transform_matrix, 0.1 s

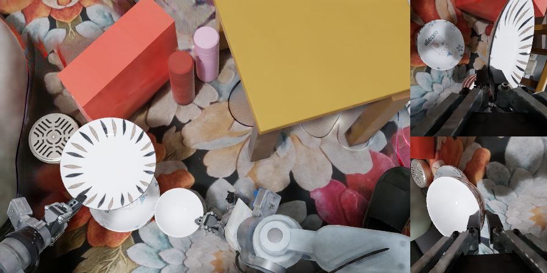R 277 25 152, 25 48 -84, -38 -75 -54, 11. L 325 257 300, 57 -46 -68, 51 -45 73, 4. Camera 137 23 1332, 28 -2 -96, -8 -100 0
right matrix: 0.890 -0.383 0.247 0.277 -0.456 -0.749 0.480 0.025 0.001 -0.540 -0.842 0.152; gripper: 0.011
left matrix: 0.642 0.513 0.569 0.325 0.766 -0.448 -0.461 0.257 0.018 0.732 -0.681 0.300; gripper: 0.004

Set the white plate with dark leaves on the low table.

right matrix: 0.890 -0.383 0.247 0.277 -0.455 -0.749 0.481 0.025 0.001 -0.540 -0.841 0.152; gripper: 0.000
left matrix: 0.655 0.495 0.572 0.350 0.755 -0.459 -0.468 0.218 0.031 0.738 -0.674 0.350; gripper: 0.000
